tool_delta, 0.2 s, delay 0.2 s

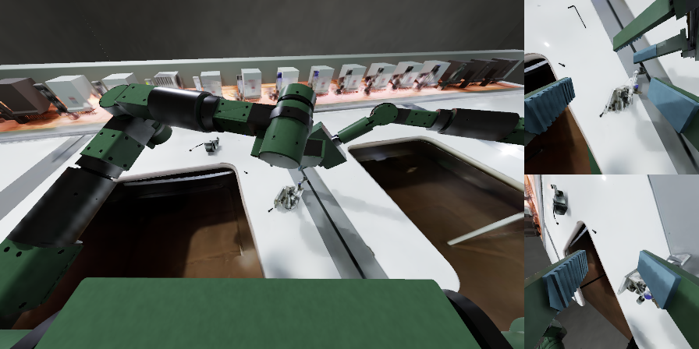R 133 373 425, -66 73 17, 71 68 -18, 56. L 79 319 352, 11 85 51, 98 0 -21, 86. Base. Head 0 46. Camera 1283, 0 72 69, 100 0 0

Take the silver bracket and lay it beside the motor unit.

R468533464500513513502 L500500500500500500499 B500500500 E500499
